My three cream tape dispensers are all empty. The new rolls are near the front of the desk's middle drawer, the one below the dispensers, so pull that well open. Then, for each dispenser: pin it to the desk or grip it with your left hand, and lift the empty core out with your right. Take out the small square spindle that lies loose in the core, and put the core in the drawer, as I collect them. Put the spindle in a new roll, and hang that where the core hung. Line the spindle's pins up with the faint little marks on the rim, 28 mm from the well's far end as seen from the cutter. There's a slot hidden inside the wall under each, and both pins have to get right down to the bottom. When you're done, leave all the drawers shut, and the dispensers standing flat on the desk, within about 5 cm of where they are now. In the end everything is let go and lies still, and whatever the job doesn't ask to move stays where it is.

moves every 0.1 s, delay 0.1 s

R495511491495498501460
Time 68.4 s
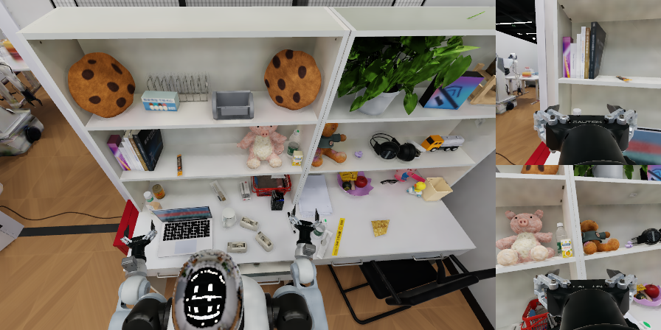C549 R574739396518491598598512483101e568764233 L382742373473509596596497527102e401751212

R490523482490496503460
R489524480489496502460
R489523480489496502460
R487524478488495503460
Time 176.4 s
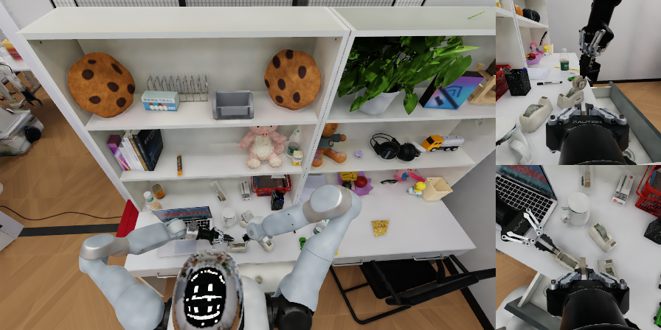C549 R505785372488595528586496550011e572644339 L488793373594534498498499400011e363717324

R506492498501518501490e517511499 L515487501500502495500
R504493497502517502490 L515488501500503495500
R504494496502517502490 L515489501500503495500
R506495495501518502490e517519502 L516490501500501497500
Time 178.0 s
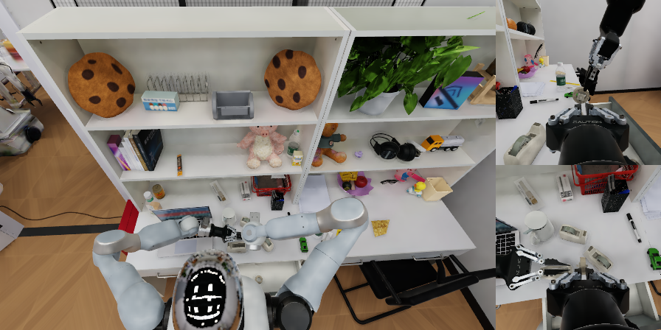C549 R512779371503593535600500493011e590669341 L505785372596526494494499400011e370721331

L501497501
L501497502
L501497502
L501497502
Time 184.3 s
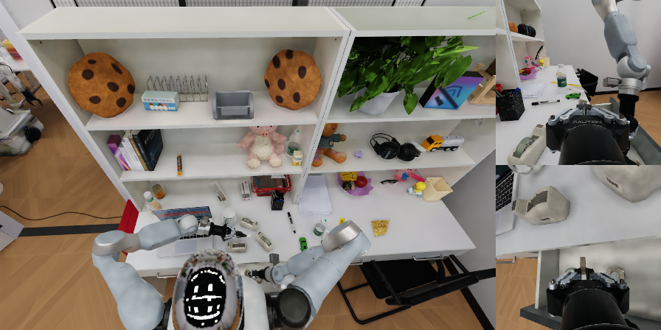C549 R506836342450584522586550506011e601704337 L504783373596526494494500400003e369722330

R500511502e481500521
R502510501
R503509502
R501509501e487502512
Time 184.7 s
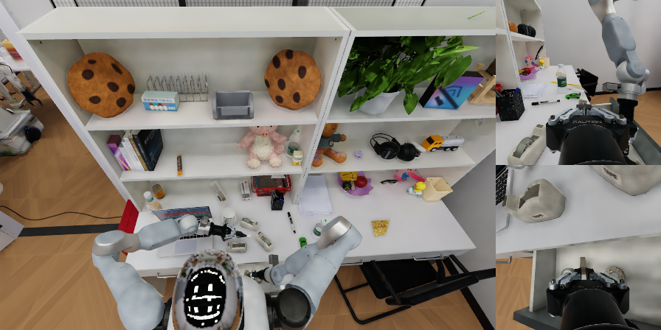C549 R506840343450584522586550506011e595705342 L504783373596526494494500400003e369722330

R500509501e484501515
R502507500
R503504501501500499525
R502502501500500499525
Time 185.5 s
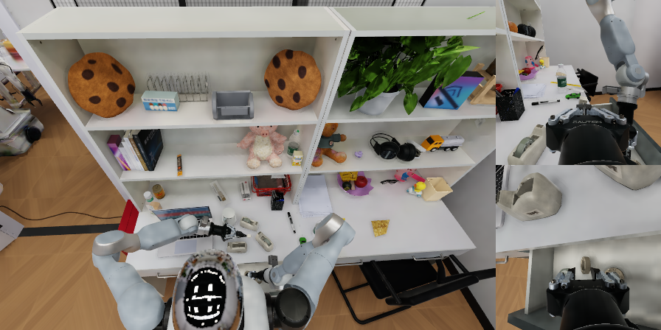C549 R506843343450584522586550506034e591706346 L504783373596526494494500400003e369722330

hold
hold
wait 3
R507489497
R513478494
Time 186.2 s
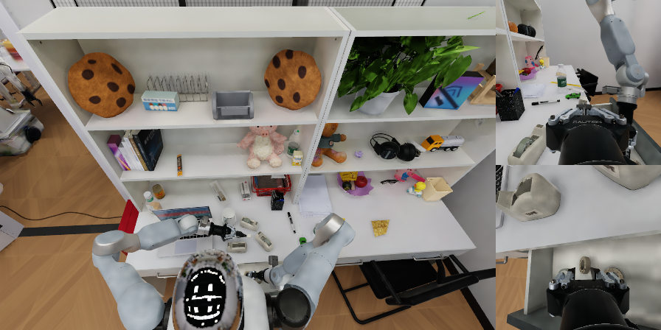C549 R507843343450584523586550506034e591705345 L504783373596526494494500400003e369722330

R508477492500494497533
R501482491501489494534
R492490495502485493524
R488497494502484492507
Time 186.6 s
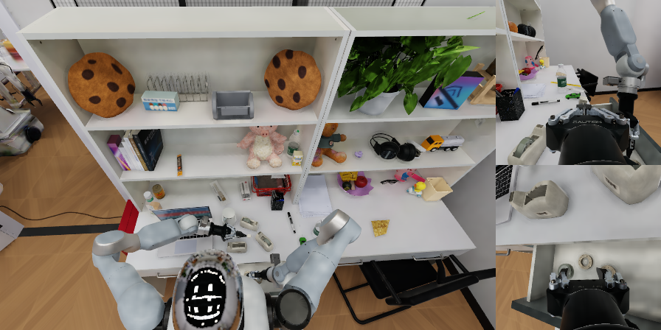C549 R510836340453586519588545515063e591697346 L504783373596526494494500400003e369722330

R485500497503483492500e461489529
R484500496502483492500e459490527
R486502496502482491500
R485501497502482492500
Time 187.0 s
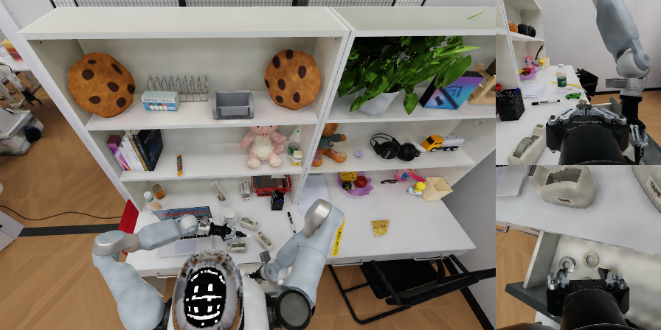C549 R505837338461591512587533537067e577693355 L504783373596526494494500400003e369722330

R484501499503483492500
R485501501503483492500
R484501499503483492500
R485501501503483491500
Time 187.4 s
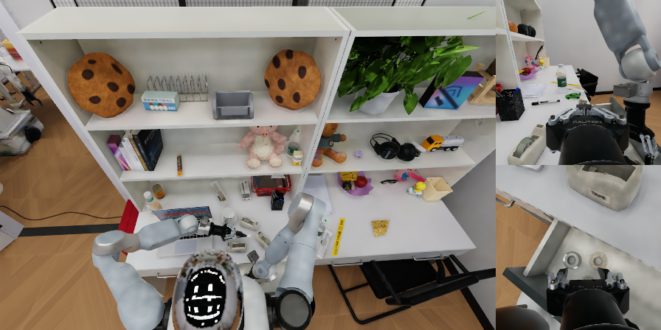C549 R500838337470595507579521558067e562691362 L504783373596526494494500400003e369722330

R485501499503483491500e474501507
R484501501503483492500e482505504
R484502498502485493500
R486501499502487494500
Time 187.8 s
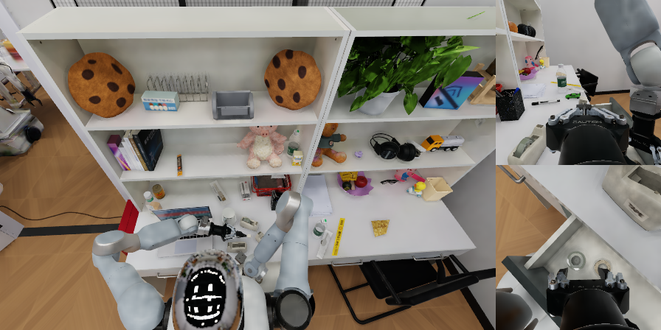C549 R496839336481598504565509575067e551691365 L504783373596526494494500400003e369722330

R489501499502489495500e496510501
R494500501501494498500e514514498
R492500499500495499500
R493501499501492496500
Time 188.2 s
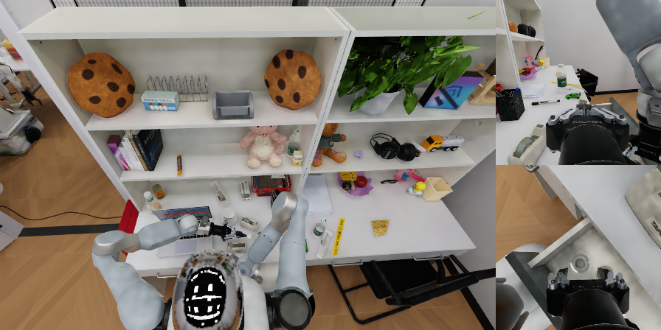C549 R493839335486599504555504583067e548694365 L504783373596526494494500400003e369722330

R490501499502490495500e493511501
R492501500501492496500e503515500
R493500499500497499500
R496499501
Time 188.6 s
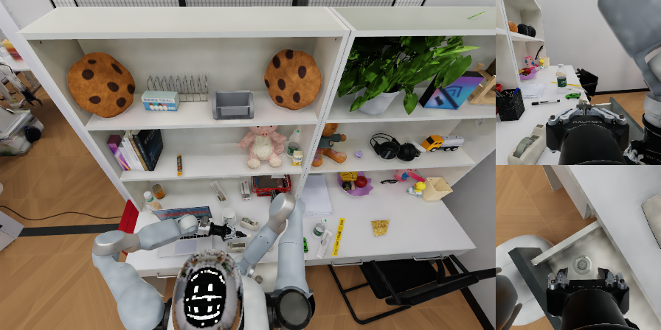C549 R490840335491600504546500589067e546697365 L504783373596526494494500400003e369722330

hold
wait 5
R500509500
R500518500
R501523501e505525498
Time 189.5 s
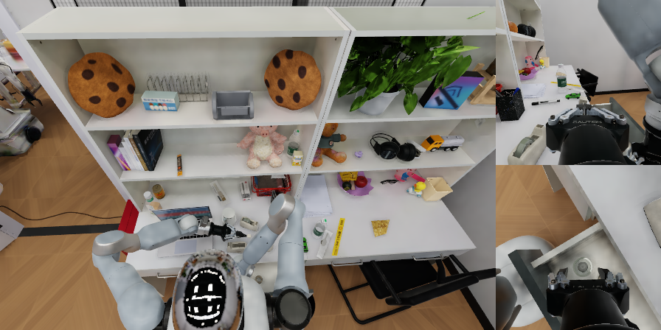C549 R490842335491599505545500589067e546699365 L504783373596526494494500400003e369722330

R501524501e506526497
R501519501
R500513501
R500507501500500500460
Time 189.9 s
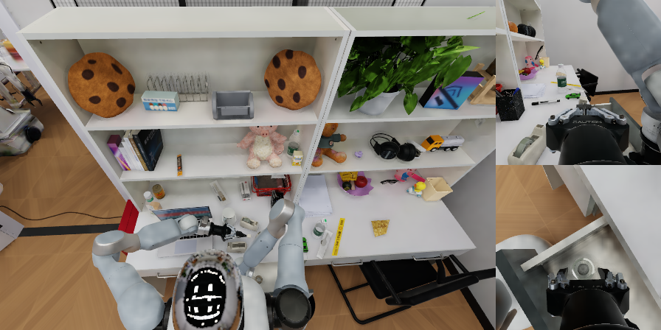C549 R490850335491600505545500589067e547707365 L504783373596526494494500400003e369722330

R500503500500500500460
R500501501500500500460
R500501501500500500460
R500501501500500500460
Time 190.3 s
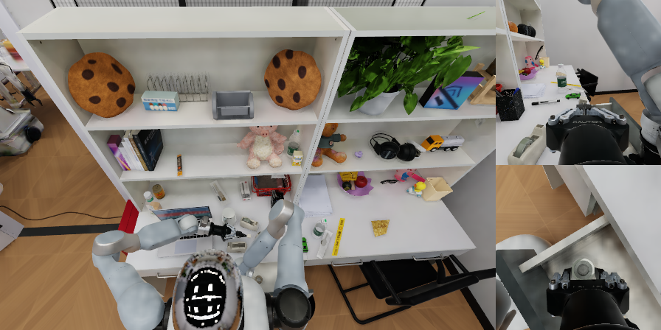C549 R490851335491600505545500589049e547708365 L504783373596526494494500400003e369722330

R500501501500500500460
R504483501500501502490
R507465501499502503490
R519460502497506508490
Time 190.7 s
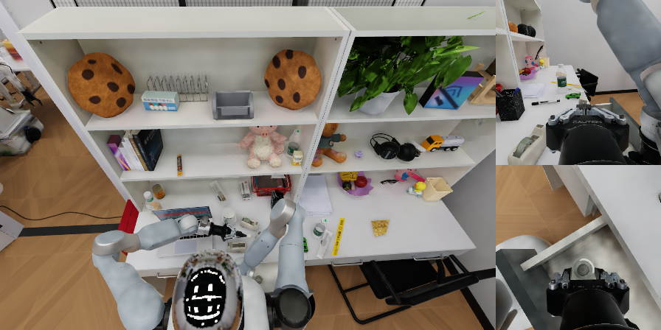C549 R491847335490599504546501589049e551705364 L504783373596526494494500400003e369722330

R527464503495509513490e569463479
R539468504495511514490
R538468504495511514490
R537468503494511514490
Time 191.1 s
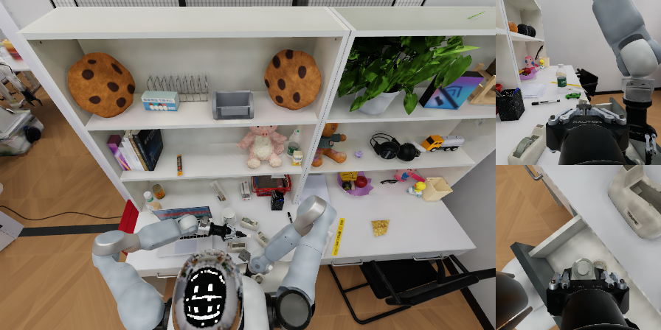C549 R501833337472596499554516582049e576691355 L504783373596526494494500400003e369722330

R537468505494511515490
R536469507495512514490
R536469509495512514490
R529469514496512514490
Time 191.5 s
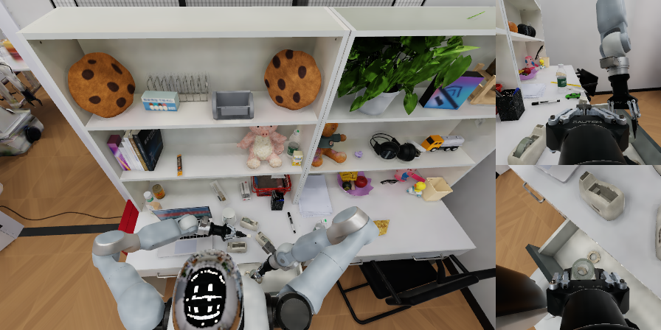C549 R514820338452588495560537571049e600680335 L504783373596526494494500400003e369722330

R525471520496512514490
R516474521495511514490e523503457
R512478524495512514490e517508466
R505477526495512514490
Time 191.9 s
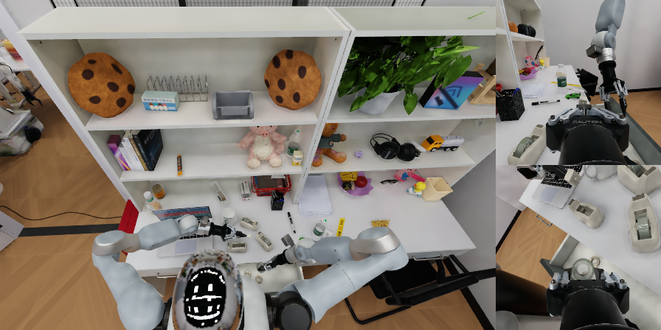C549 R521808344434575497560555558049e612677316 L504783373596526494494500400003e369722330

R502478528496511514490
R499477529496510514490
R499478529495511514490
R499478528495511514490
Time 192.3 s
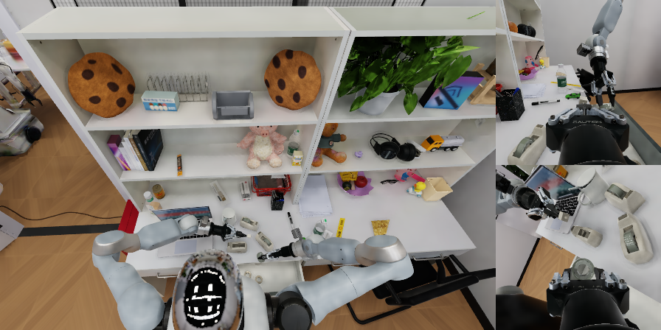C549 R520798354420560503555572543049e616681311 L504783373596526494494500400003e369722330

R499478527495510515490
R498478527495510515490
R498479527495510514490
R496479525494510514490
